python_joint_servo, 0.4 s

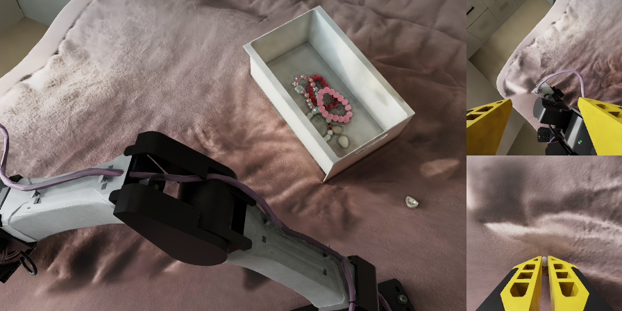R joints 66 138 110 -36 12 19, 259 269 22, 37 30 -88, 69 -73 4, 8. L joints 12 77 101 -85 5 11, 273 275 321, 49 2 -87, 0 -100 -2, 94. Camera -130 5 706, 56 -18 -81, -29 -96 1
right.servo_j([1.155, 2.415, 1.914, -0.626, 0.217, 0.338])
right.gripper.move(0.008)
left.servo_j([0.215, 1.349, 1.757, -1.478, 0.088, 0.189])
left.gripper.move(0.094)

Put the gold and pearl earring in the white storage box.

right.servo_j([1.132, 2.271, 1.814, -0.637, 0.194, 0.299])
right.gripper.move(0.004)
